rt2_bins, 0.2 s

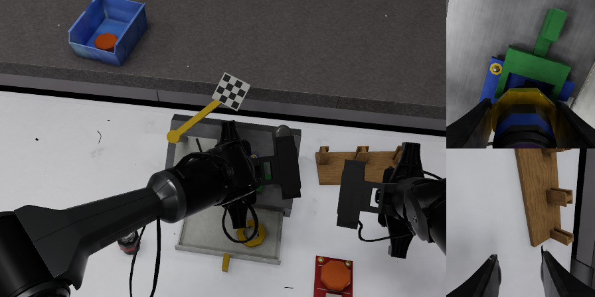R 429 -232 112, 57 1 -82, 82 1 57, 31. L 441 3 91, 56 -1 -83, -81 -26 -54, 46. Camera 18 -46 758, 57 10 -81, 18 -98 0

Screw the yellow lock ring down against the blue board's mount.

0 128 128 128 128 128 128 179 128 128 128 129 128 126 164
